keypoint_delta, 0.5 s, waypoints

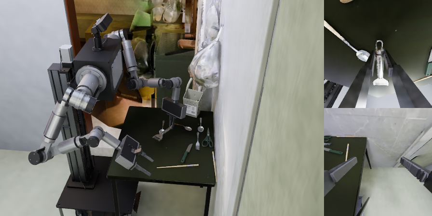R -59 1140 1160, 77 62 -11, -11 -4 -99, 92. L 58 1267 1642, -11 98 -15, 73 -2 -68, 17. Camera 1322, 0 56 83, 100 0 0

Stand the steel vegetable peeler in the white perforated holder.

R499502501500501500500501500 L462442523593487564624491545
